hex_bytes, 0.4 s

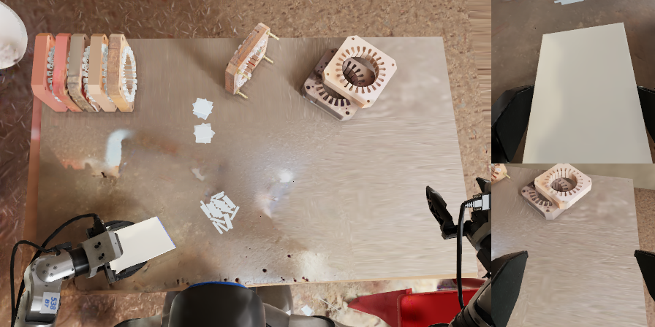R 363 616 90, -14 60 79, 99 1 17, 82. L -180 814 3, 73 62 28, 37 -2 -93, 76. Camera 860, 5 98 20, 100 -5 0

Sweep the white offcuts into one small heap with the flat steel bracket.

8008008008008008000007D08018248047EA811406
